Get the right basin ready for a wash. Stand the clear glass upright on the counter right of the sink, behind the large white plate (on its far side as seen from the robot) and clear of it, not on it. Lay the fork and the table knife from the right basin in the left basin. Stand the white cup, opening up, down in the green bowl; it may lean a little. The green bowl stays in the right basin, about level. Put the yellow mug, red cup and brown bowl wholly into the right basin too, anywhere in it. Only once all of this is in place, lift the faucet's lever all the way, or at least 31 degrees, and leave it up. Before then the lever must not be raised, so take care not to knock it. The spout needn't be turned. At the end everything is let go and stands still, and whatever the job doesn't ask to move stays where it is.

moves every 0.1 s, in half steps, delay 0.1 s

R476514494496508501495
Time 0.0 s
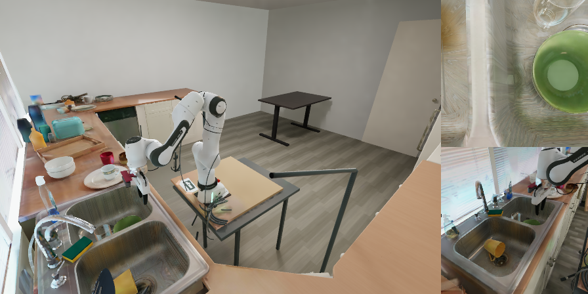C526 R396683475497600495442503581068e482571545

R453530490493514505495
R416556480488524509487
R397570477487532511489
R386574474488532513484
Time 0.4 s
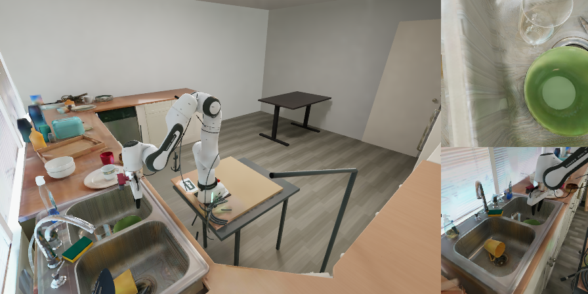C526 R384690472492599489454506589056e473571540

R388572474488532513489
R411552478489526511489
R432540485493518509494
R469516492498508505500
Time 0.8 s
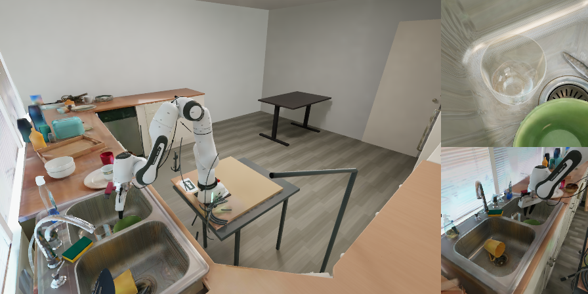C526 R364704468481597484473511596040e453575532

R490504495
hold
R501496502
hold
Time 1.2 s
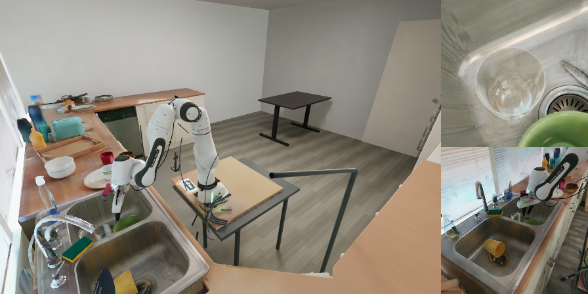C526 R361705467479596484474511596039e449577530

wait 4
R476500481
R454500462
R426514462
R417528478
R437552496
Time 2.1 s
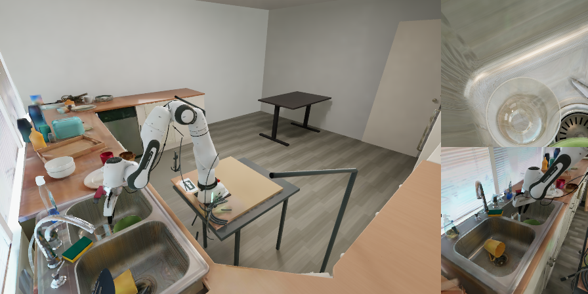C526 R351706462479596484475511596039e442580528

R463566497
R483566494
R483556489
R488528492500500500461
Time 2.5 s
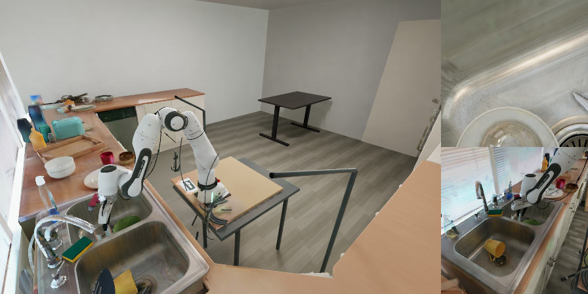C526 R344718461479597484474511596039e432587524

R493510494500500500461
R496496501500500500476
R499498503500500500493
R500498500500500500493
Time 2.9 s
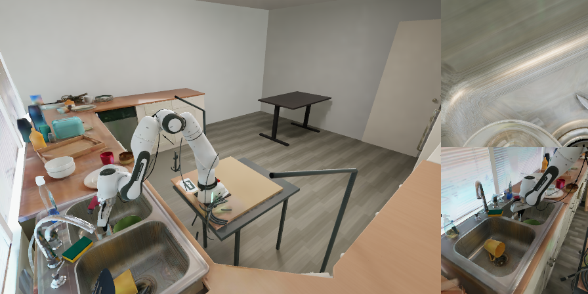C526 R343721460480597484475511596007e430589522

R499498498500500500493
R499470498
R499440498
R500418500
R503422501
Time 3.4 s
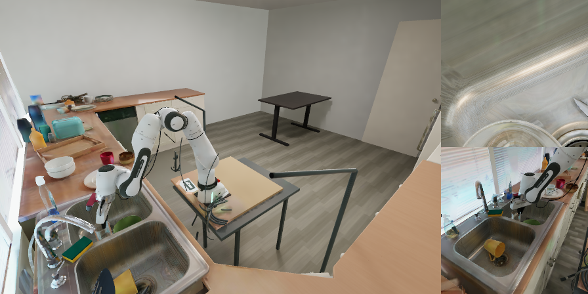C526 R343713460479596484475510596007e433586524

R503462501
R502490499
R499506498
R497502497
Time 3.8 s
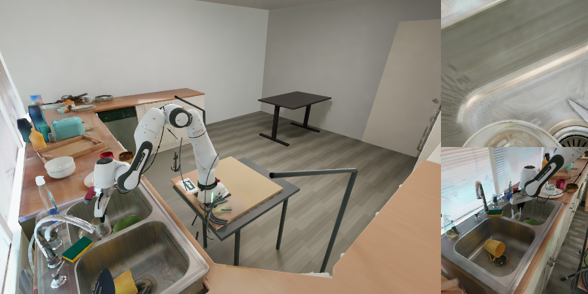C526 R344706461480597484475510596007e437583526

R497498499
hold
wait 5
R483476500
R468450501
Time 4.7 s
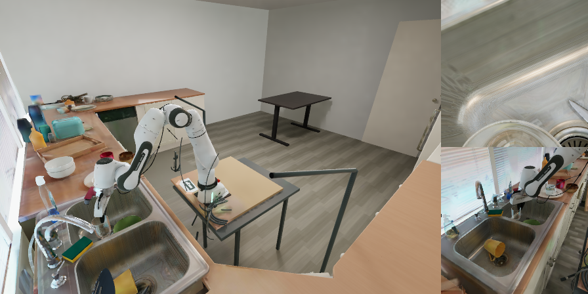C526 R343705460479597484475511596007e437583526

R447414507500502500493
R441396514502504499493
R430396529502510499493
R426404541501516497493
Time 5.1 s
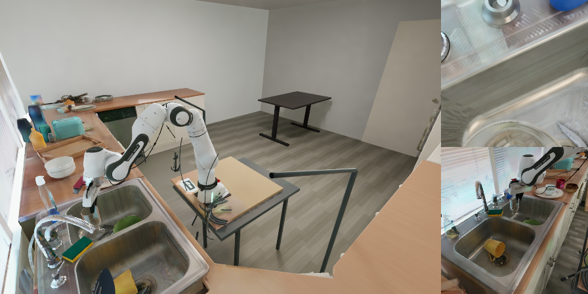C526 R332688462478596484477511597007e439582528

R421420562500524500493
R422430570500530500493
R423450586502536499493
R425460596502540499493
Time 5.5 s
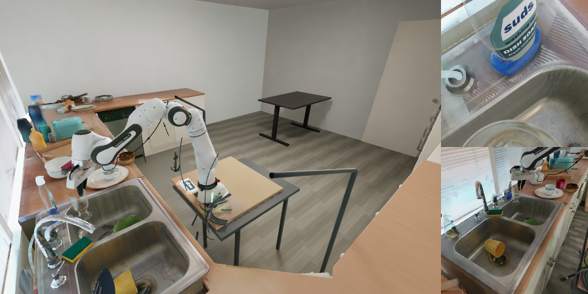C526 R316672476476596488496511599007e437582531

R429470606502544499493
R431474607502546499493
R434478608502546499493
R429478608503546501493
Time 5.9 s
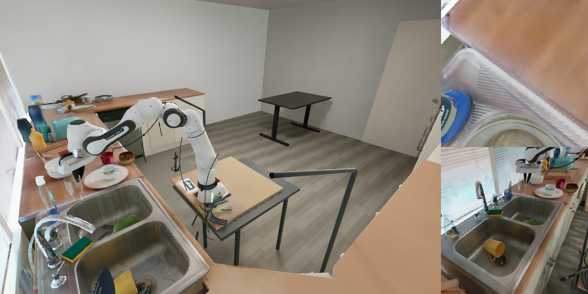C526 R301665498474596496528511595007e431585533

R427482607502542499493
R423484603504536499493
R412494595502524499493
R405500589500514500493
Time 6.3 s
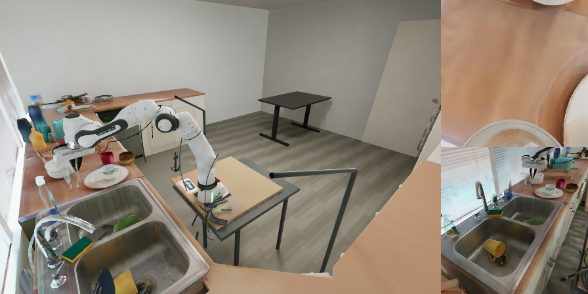C526 R286662520474596505554511584007e421593535

R405512576
R411516570
R447532535
R480544510
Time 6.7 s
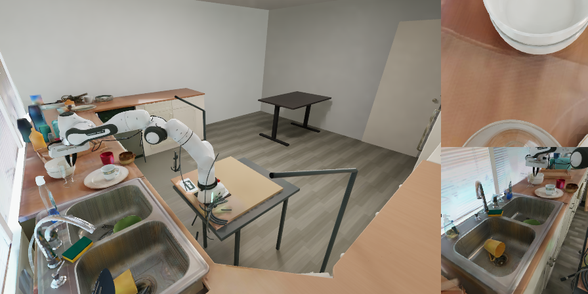C526 R269666536474597505557511581007e407609539

R502536493
R503518497
R502502506
R501498504
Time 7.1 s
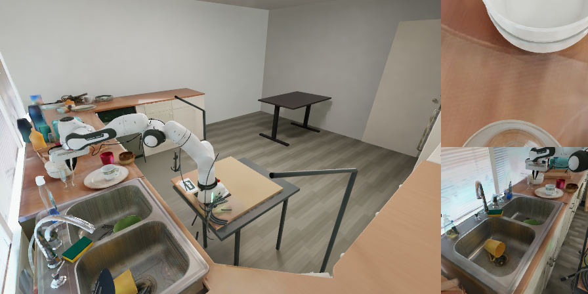C526 R267673536475597505557511581007e404613539

R500496500
hold
hold
R501498502503500501525
R501498502502500499525
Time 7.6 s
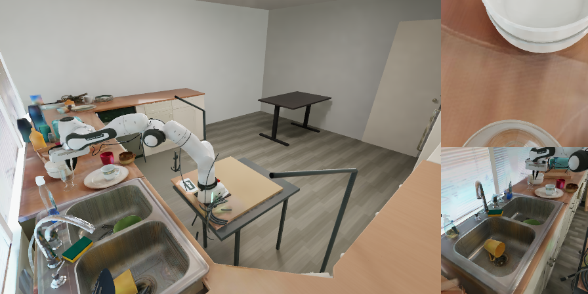C526 R267673536474597505557511581010e404613539

R503500501502502499519
hold
hold
hold
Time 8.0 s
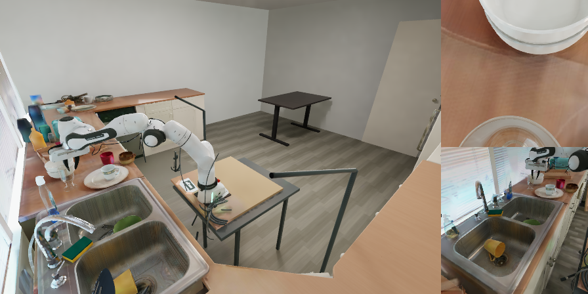C526 R268673536475597506558510581031e404612539

hold
R507468497
R516438496
R521408464
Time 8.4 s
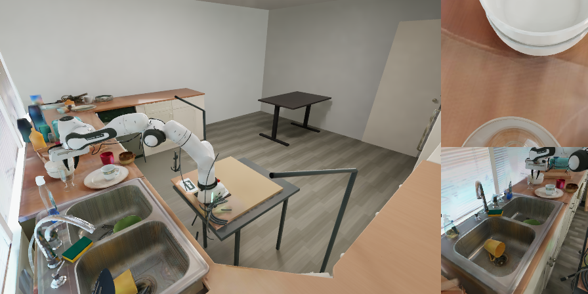C526 R268669536474596506558510581031e405612538

R517406438499498498500
R533464434503494497500
R547514465503492497500
R576554474503490497500
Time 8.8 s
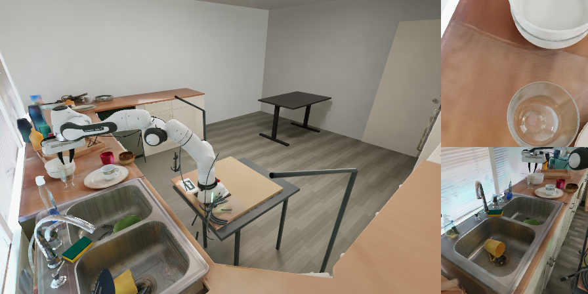C526 R273656525475597506555509583031e408607535

R559532480502492499500
R578540464506488498500
R594556465506484498500
R622578456507482497500
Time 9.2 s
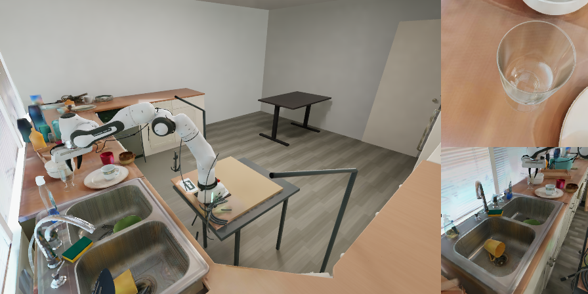C526 R287665520477597507548505587031e421593534

R622572456506482498500
R614574462507484497500
R608580464507482497500
R609586466508482499500
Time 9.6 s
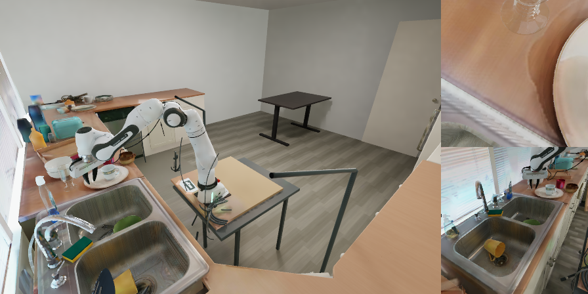C526 R311681511479597509536499593031e435583534

R606588469506482500500
R598596476506482500500
R593602476508482499500
R587604480508482499500
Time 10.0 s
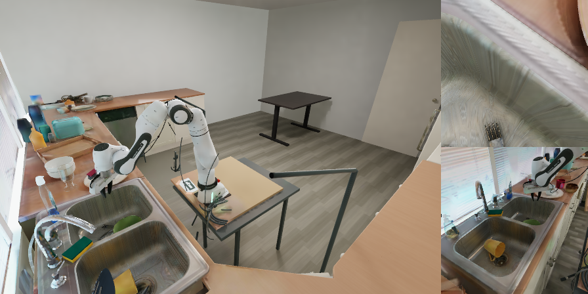C526 R333701504479597511523494597031e441580533

R581604482508482499500
R560588490504486500500
R546570491505490502500
R520532497503494501500
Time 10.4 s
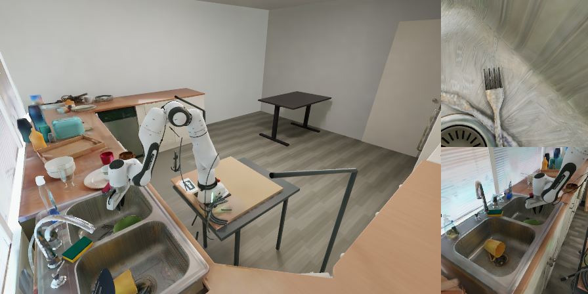C526 R348721501478597514511489599031e439581530

R508510499
R496494501
hold
hold
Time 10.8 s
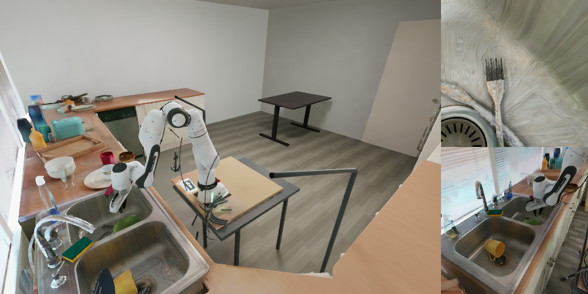C526 R349723500477596514509488599031e437582529

hold
R477514489501498502500
R452532480501496504500
R414558464503494507506
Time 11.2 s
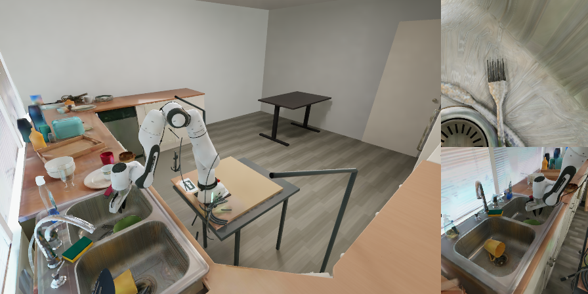C526 R347724499477596514508488599031e435584528

R394572456502494510506
R404576459502494510506
R425576470503496507500
R463560486
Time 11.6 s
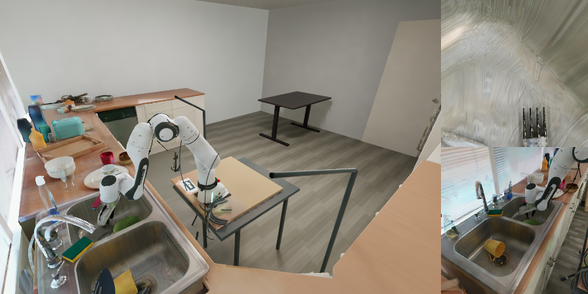C526 R330739491471595514505487599038e421597519

R483546496
R499526503
R498516501
R496508500
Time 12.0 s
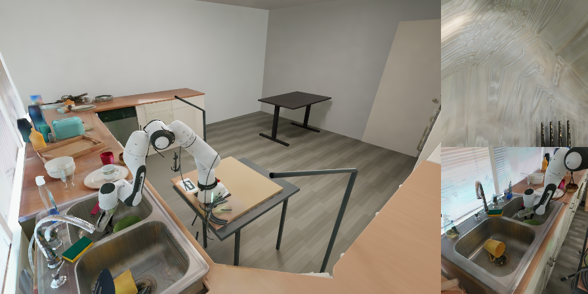C526 R327747490470594514505487599039e416605515

R497510499
R498510501501500502487
R498512501501500502487
R499510503500500500466
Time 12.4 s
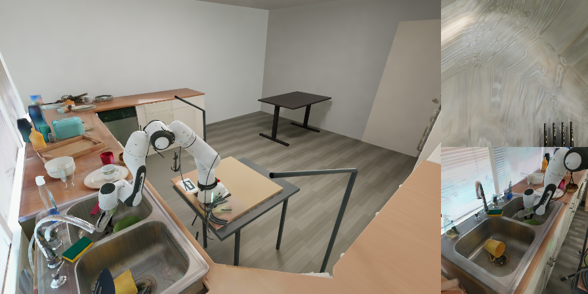C526 R327747490469594514505487599031e416605515

R498510507500500500472
R501510502500500500486
R503512503
R503512503
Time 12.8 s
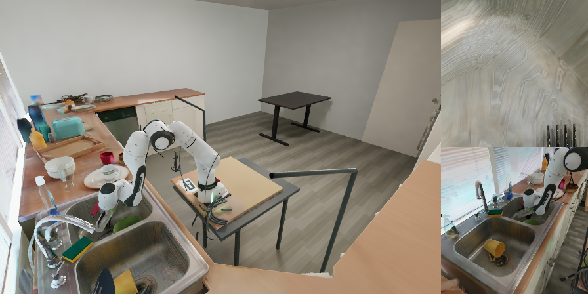C526 R326747490469594514505487599000e416605515

R503512503
R503502503502494499500
R504494500504486499500
R506476500504480499500
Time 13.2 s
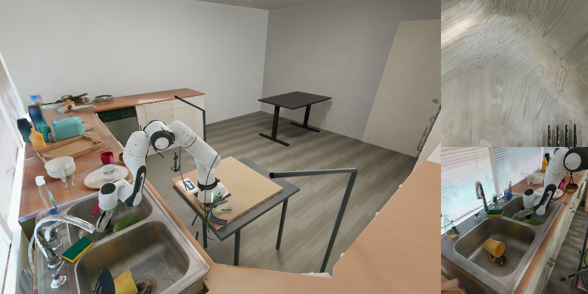C526 R326747490469594514501486599000e417604515

R508460499504476500500
R507436497501470502500
R513428495497468499500
R513422495495468498500
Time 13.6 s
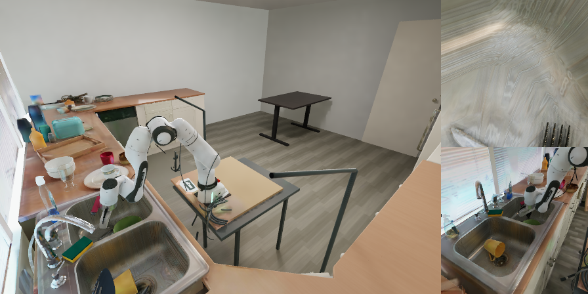C526 R328738489466594510482483597000e420599519

R512422498494472496500
R509456496497484497500
R506486500
R501504497
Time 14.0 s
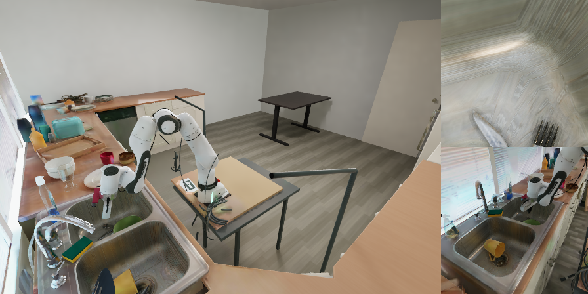C526 R330726489467594502467486593000e425591527

R497500497
R494496500
R496496500
hold
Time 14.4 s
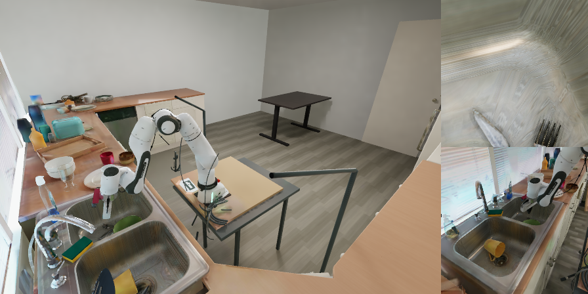C526 R330726489467594502467486593000e425591527

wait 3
R504510499499514498518
R508520499497528497518
R505546502496540495526
R497564510495548493515
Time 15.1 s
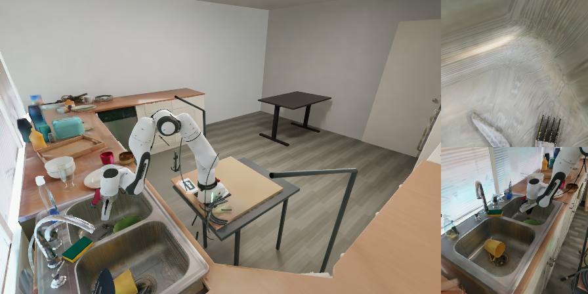C526 R331729489469595505480488597020e424593525

R493572515495542493508
R493566511496534495500
R498552507497518499500
R498544501
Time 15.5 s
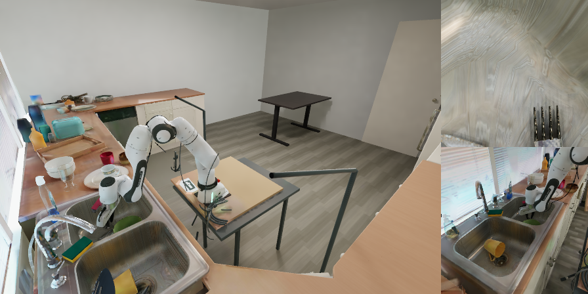C526 R331743491475596510507492599031e418600520

R497528499
R496516501
R502512499
R499508498
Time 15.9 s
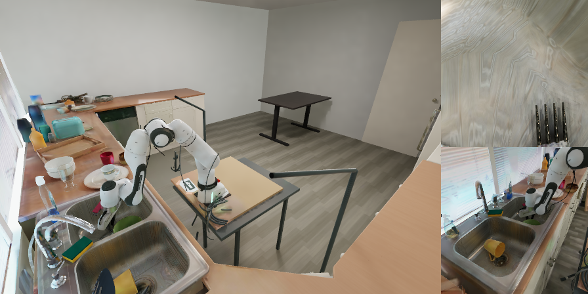C526 R330748491475596510508492599030e416603518

R500508500500500500496
R500510500
R500510500500500500470
R499510503502500499472
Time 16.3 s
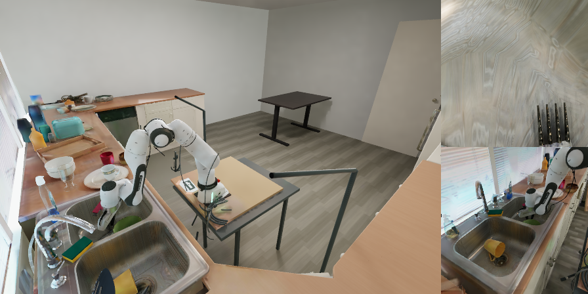C526 R330748491474596510508492599025e416604518

R500510504502500499478
R500510504502500499478
R500510504500500500478
R500510504
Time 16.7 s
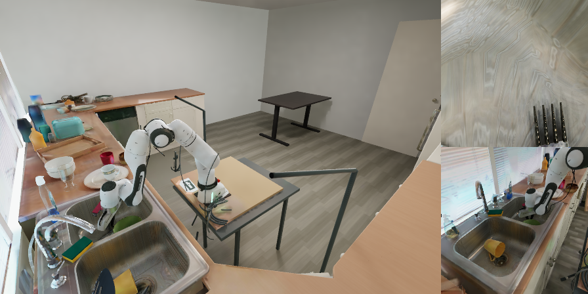C526 R330748491474596510508492599023e416604518

R500510504
R501510504
R501510504
R501510504
R501510504
R501510504
R501510504
R501510504
R501510504
R501510504
R501510504
R501510504
R503498501502494499490
R504484499504488499490
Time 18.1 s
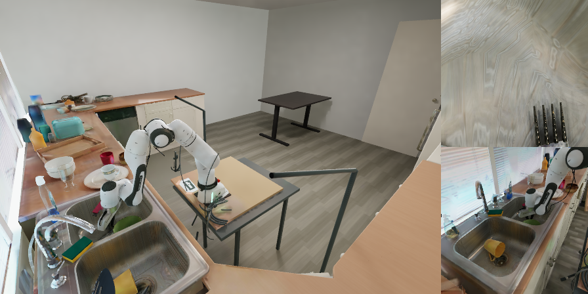C526 R330748491474596510507492599023e416603518

R507468502504482499490
R512456504504476499490
R517442506502470499490
R520434503497468499490
